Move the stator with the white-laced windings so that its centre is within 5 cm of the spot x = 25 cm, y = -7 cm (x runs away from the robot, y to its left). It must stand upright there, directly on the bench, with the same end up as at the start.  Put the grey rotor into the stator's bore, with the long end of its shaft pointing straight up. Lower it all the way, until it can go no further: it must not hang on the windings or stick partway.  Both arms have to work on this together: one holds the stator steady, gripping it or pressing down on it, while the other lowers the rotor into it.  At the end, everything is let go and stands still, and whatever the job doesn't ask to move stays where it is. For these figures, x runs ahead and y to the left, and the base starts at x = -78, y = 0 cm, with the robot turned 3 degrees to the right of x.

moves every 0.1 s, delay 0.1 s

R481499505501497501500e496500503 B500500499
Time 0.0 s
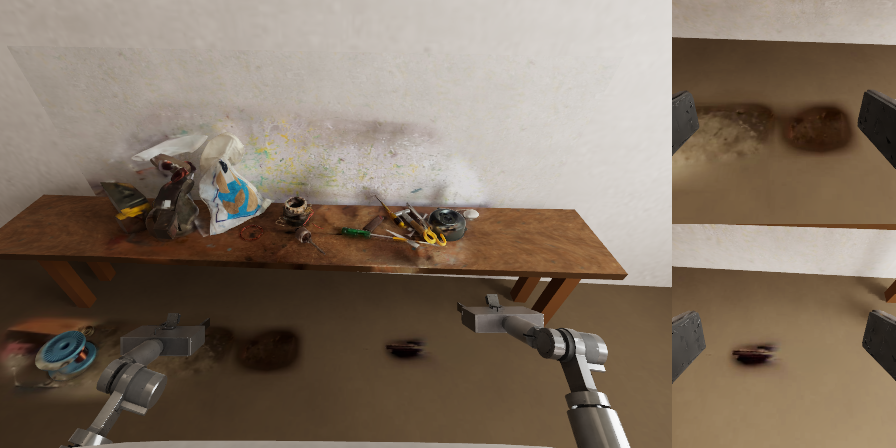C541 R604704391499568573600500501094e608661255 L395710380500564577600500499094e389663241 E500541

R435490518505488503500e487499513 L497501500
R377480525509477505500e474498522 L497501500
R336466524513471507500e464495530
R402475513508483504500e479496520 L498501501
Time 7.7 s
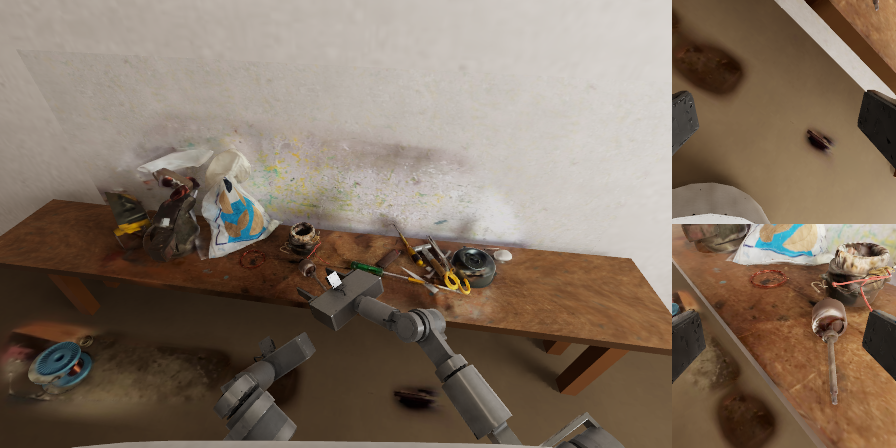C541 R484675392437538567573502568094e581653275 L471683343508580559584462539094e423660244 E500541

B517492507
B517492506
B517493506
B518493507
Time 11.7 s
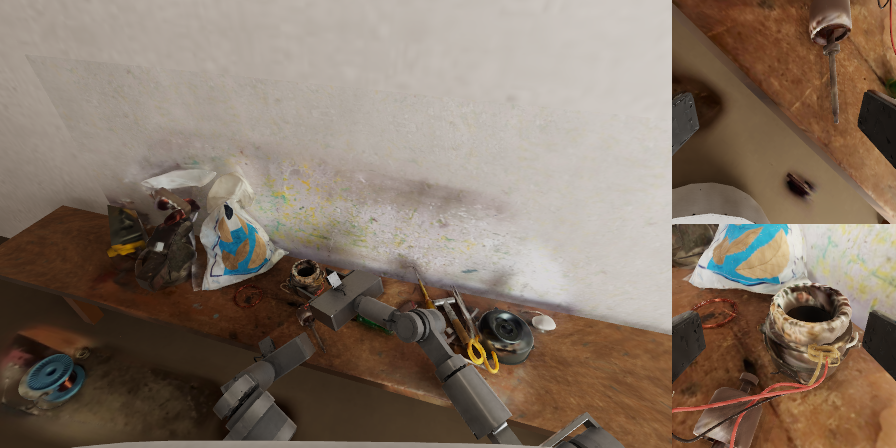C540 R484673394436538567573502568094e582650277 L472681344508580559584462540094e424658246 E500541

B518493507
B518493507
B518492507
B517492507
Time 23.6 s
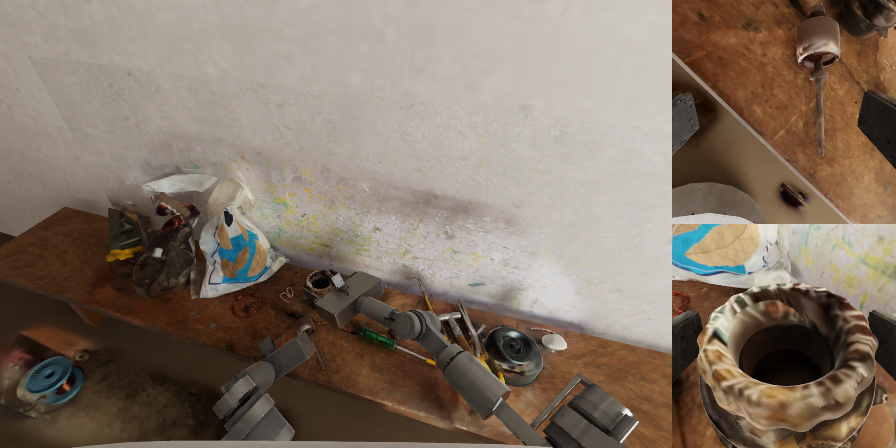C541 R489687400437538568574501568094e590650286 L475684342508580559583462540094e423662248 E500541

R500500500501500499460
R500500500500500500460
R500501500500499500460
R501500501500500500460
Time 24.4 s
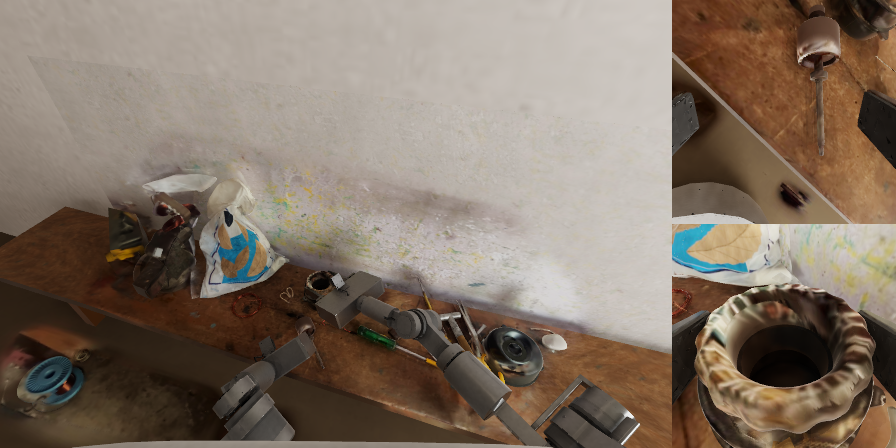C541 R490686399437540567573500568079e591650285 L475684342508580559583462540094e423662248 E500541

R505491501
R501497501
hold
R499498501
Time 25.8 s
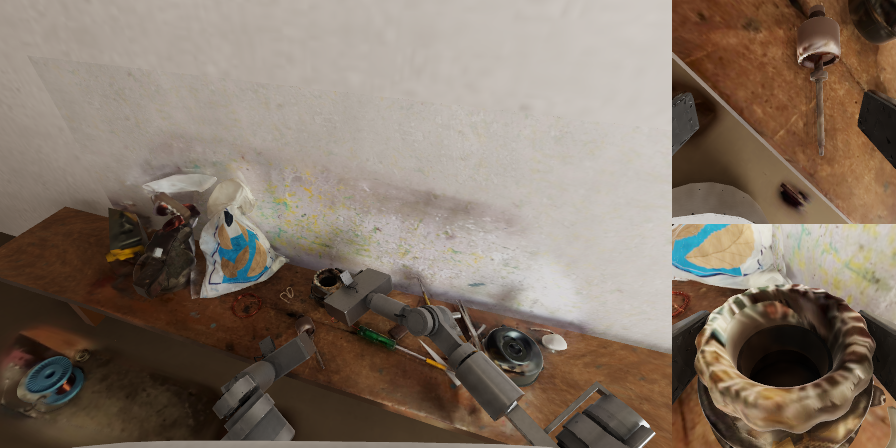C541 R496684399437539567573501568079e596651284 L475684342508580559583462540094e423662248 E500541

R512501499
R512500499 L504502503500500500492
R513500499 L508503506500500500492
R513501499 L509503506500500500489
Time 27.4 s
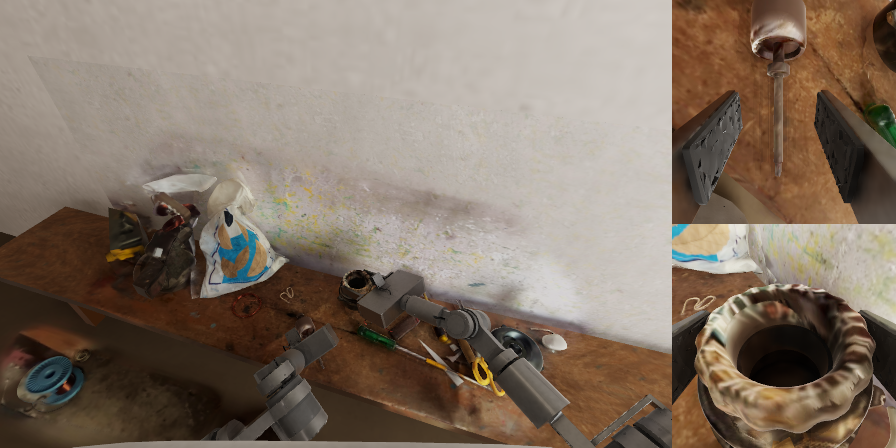C541 R517684398437539567573501568079e613652280 L486690351508581559583462541040e428659257 E500541

R507501500 L502505502501500500495
R508501499 L502507502501500500495
R508501499 L502507502
R506503499 L502506502
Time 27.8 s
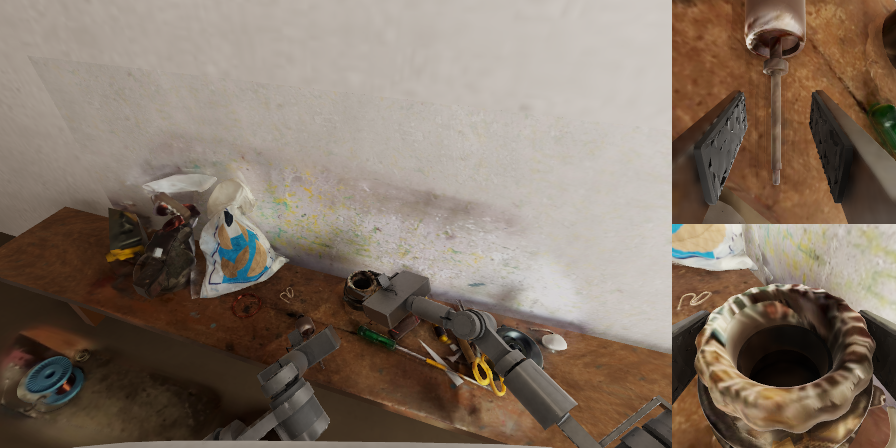C541 R520684397437539567573501568079e616652280 L488692352508580560583462540036e427659257 E500541

R506503499 L502506502
R506503499 L502506502
R505503500 L501505502
R503504500 L501504502500500500495e496500505
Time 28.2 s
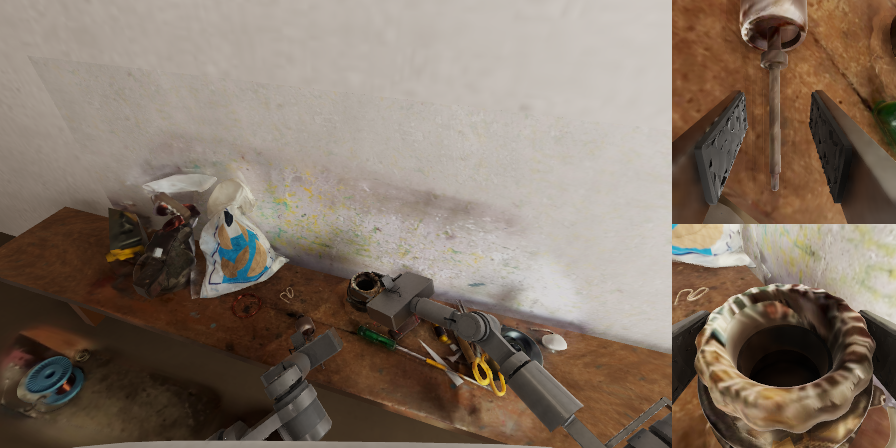C541 R522685397437539567573501568079e617652279 L489695352508580560584462540035e427659258 E500541

R502504500 L501504501500500500495e496500505
R501504500 L501504502
R501504500 L502503501
R501503499 L501503501
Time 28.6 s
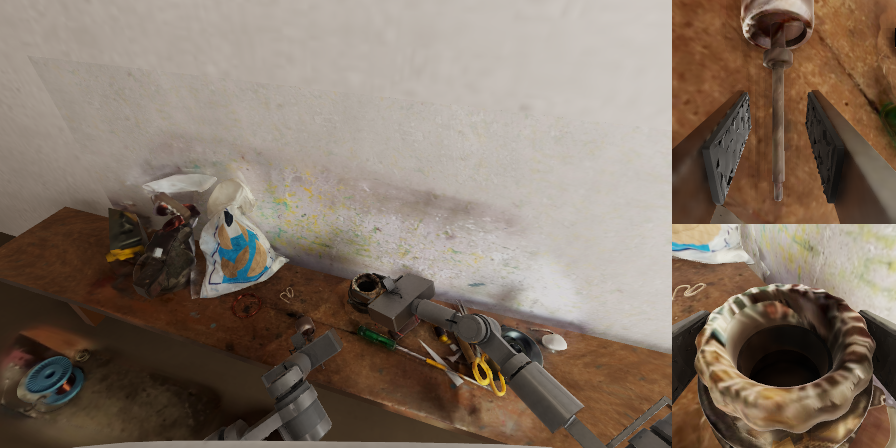C541 R522687397437539567573501568079e618652279 L489697353508580559583462540031e426659259 E500541

R501503500 L501503501
R500503500 L501502501
R500503499 L501502501
R500504499 L501503501
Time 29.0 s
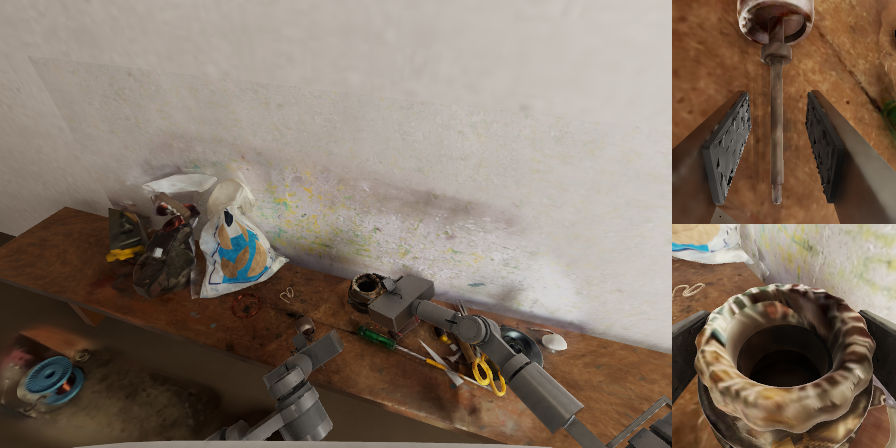C541 R522687397437538568573501568079e618652279 L489698353508580560584462540031e426659259 E500541

R500504499 L501503501
R500504499 L501503501
R501505499 L501503501
R500504499 L501502501
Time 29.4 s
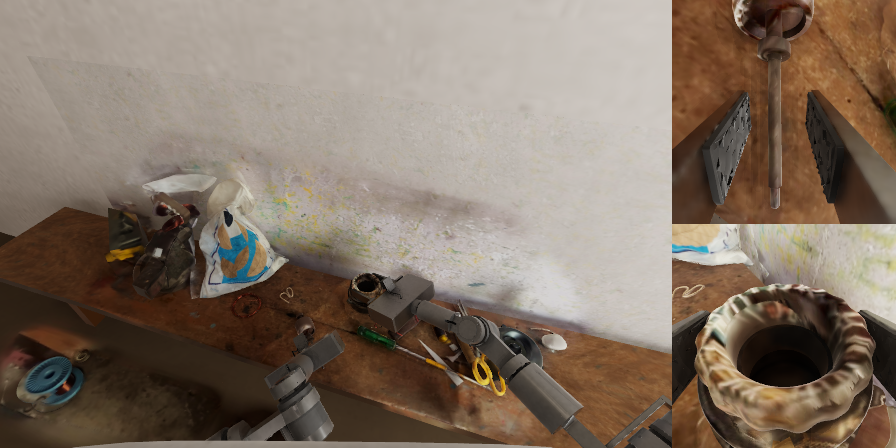C541 R522687398437538568573501568079e618652279 L490699353508580560584462540031e426659259 E500541

R500505499 L501502501
R501504499 L501502501
R501503499
R500503499
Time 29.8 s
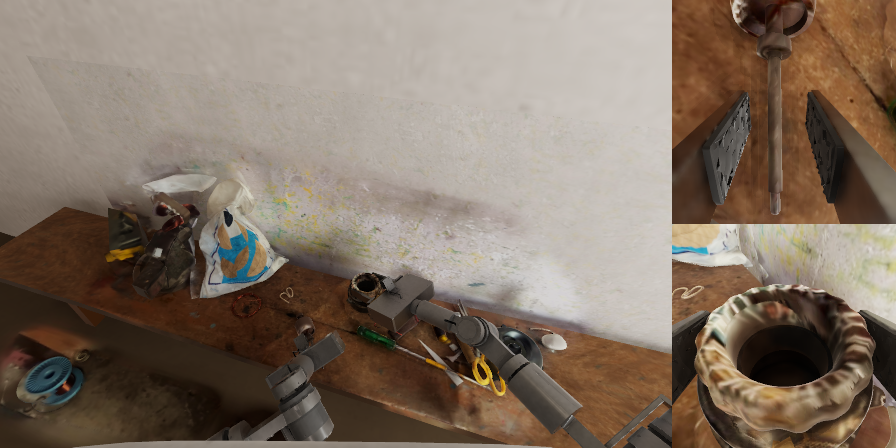C541 R522687398437537568573501568079e618652279 L490700354508580560584462540031e426659259 E500541

R500503499
R501503498
R501503498
R500503499
R500502499
R501502499
L500502500500500500486
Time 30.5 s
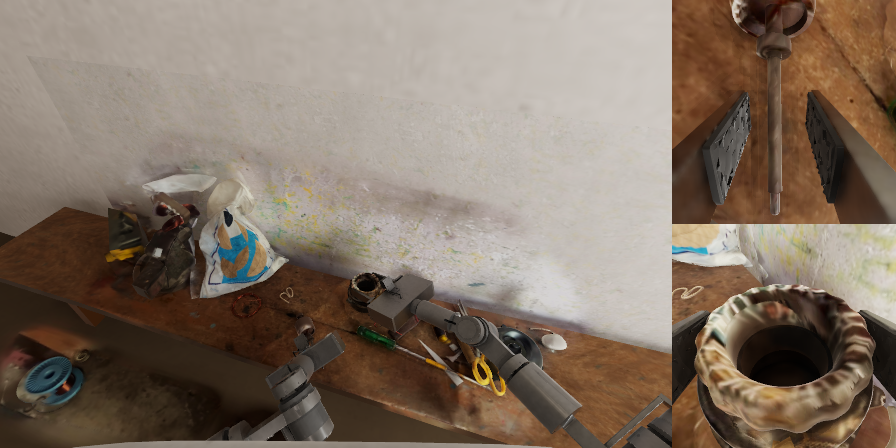C541 R522687398437537568573501568079e618652279 L490700354508580560584462540031e426659259 E500541

L499503499500500500486
L499502499500500500478
L500501500500500500481
L500500500500500500493
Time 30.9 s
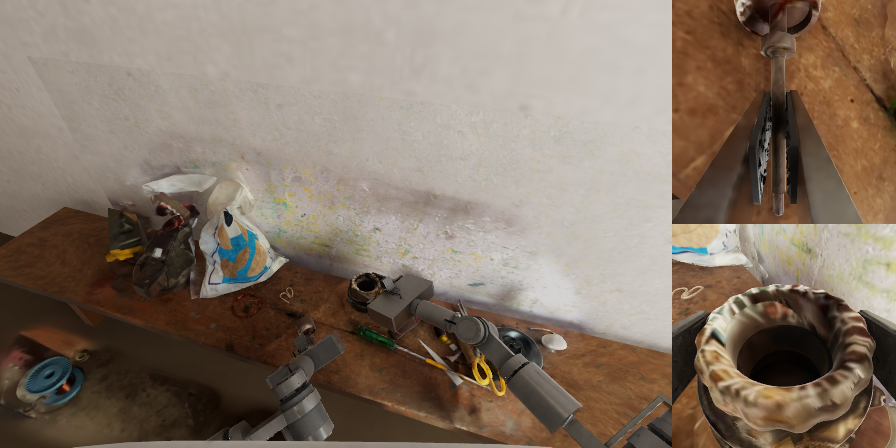C541 R522687398437537568573501568079e618652280 L490700354508580560583462540007e426659259 E500541

L501500500500500500493
L500500500500500500493
L501491501496497495493
L502482501492495490493
L505474505491494488493
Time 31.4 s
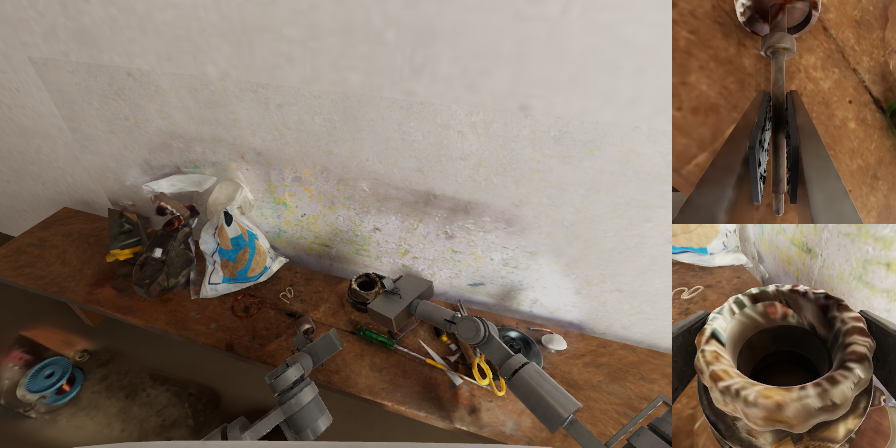C541 R522687398437537568573501568079e618652280 L490698353511583554579459546007e428658262 E500541

L509469510492493489493e508490528
L514468515493493489493e506486537
L515468520493495489493
L517469521492494489493
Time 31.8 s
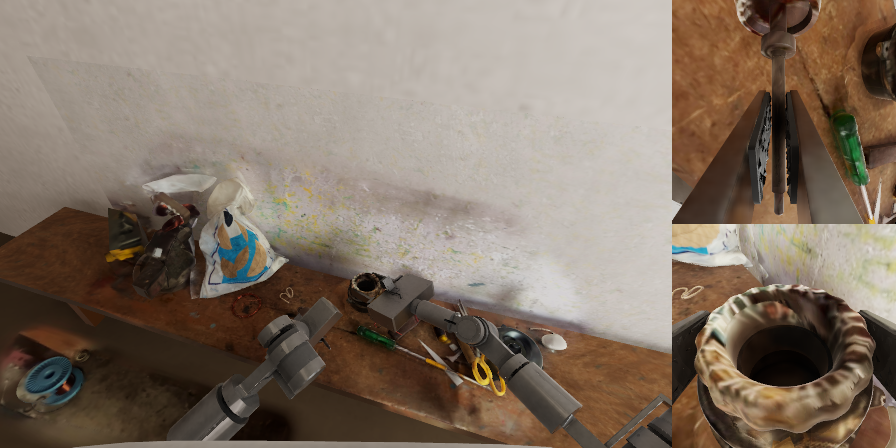C541 R522687398437537568573501568079e618652280 L495685359521587545566454559007e432653273 E500541

L518469521492494489493e508479537
L519470520492494488493e501479539
L516471522493494489493
L518471522493494489493
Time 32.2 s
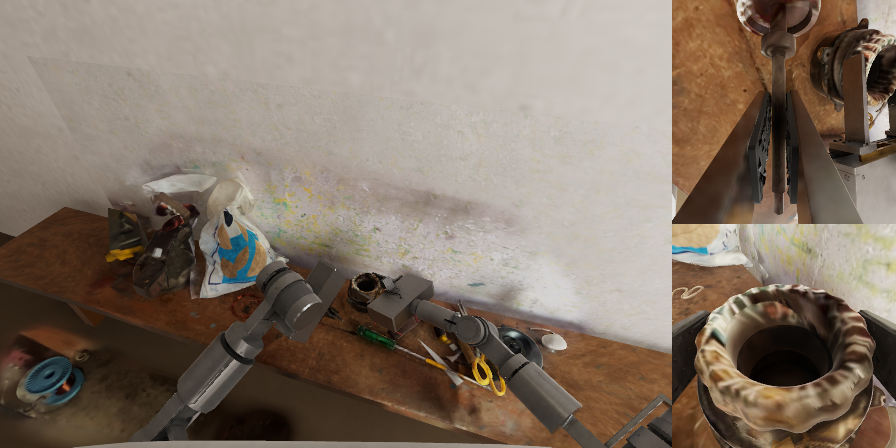C541 R522687398437537568573501568079e618652280 L502673368532588536551452571007e436644287 E500541

L519471522492494489493e502475533
L519471522492494489493e495475536
L517472523493494489493
L518473523492494488493
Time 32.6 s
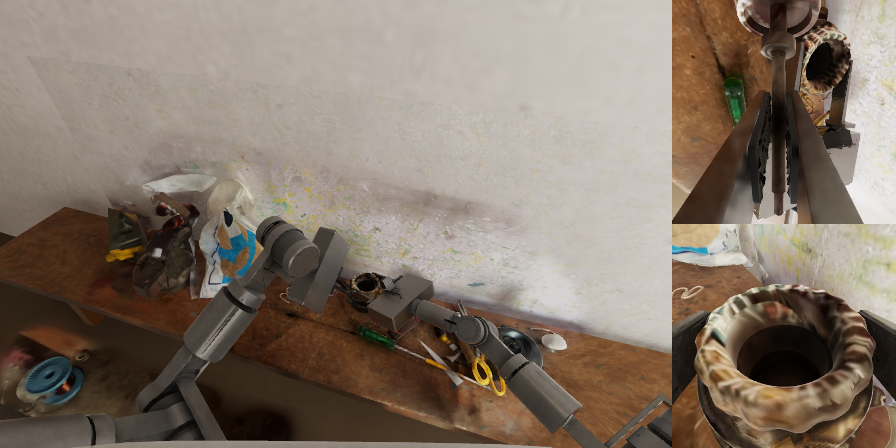C541 R522687398437537568573501568079e618652280 L510661377543586529535455582007e438634299 E500541

L520474522492494488493e495474528
L517478519493494489493e492479524
L513482516492494489493
L510487513492494489493
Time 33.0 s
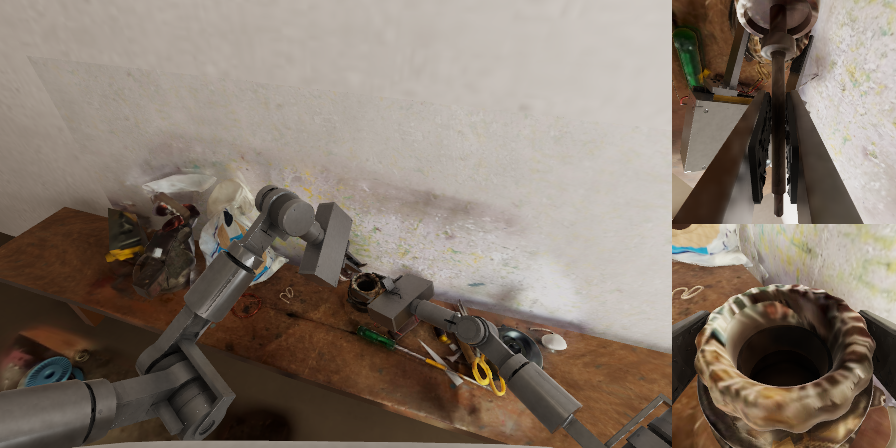C541 R522687398437537568573501568079e618652280 L517653385555581523519461590007e436625308 E500541

L509490510492494489493e488493511
L508492509492494489493e482495512
L506494510493494489493
L508495509492494488493
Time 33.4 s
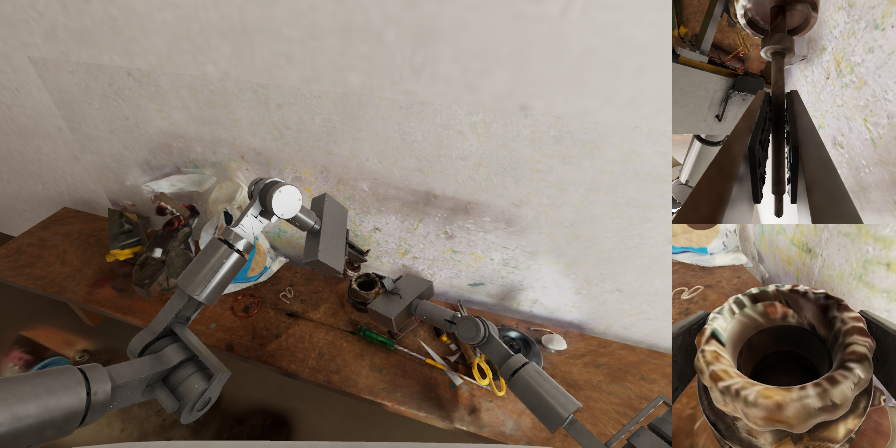C541 R522687398437537568573501568079e618652280 L521649389566573519504471596007e433622312 E500541

L509496509492494489493e487498506
L509497510492493489493e483498508
L507500510492494489493
L504500505496497494493
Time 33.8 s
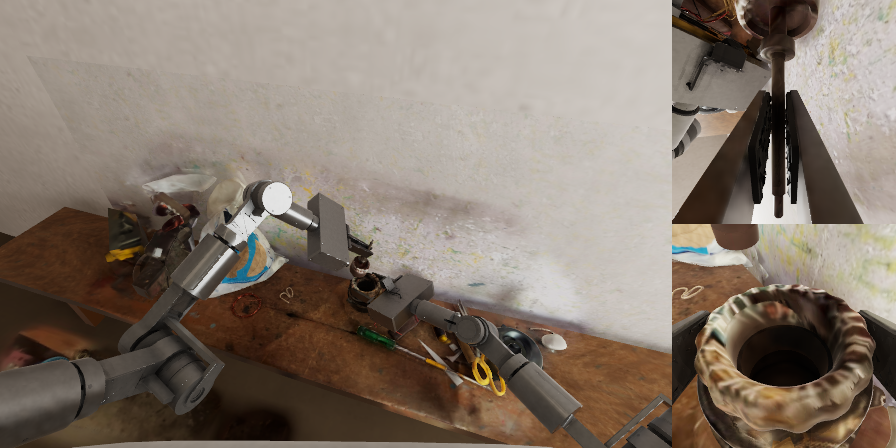C541 R522687398437537568573501568079e618652280 L524649393575563517491484598007e429622313 E500541

L505500504496497494493
L507502506494495491493e484500505
L505502506495496493493e479500507
L500505503496497494493
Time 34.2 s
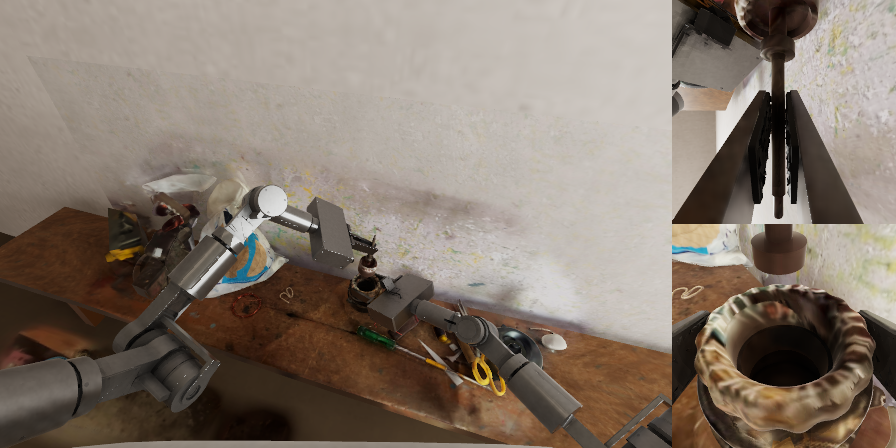C541 R522687398437537568573501568079e618652280 L526650395580557517484493598007e426623314 E500541

L501505501495496493493
L501507500495496494493e488506499
L501505500497497496493e484503502
L500505501
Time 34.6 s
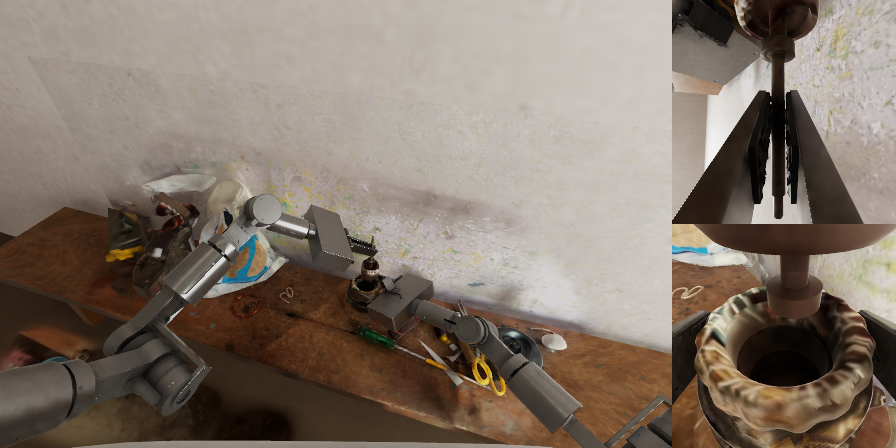C541 R522687398437537568573501568079e618652280 L527651395584551518479500598007e423624314 E500541

L500505500
L500504500
L501504500e489497505
L501503500e487495507
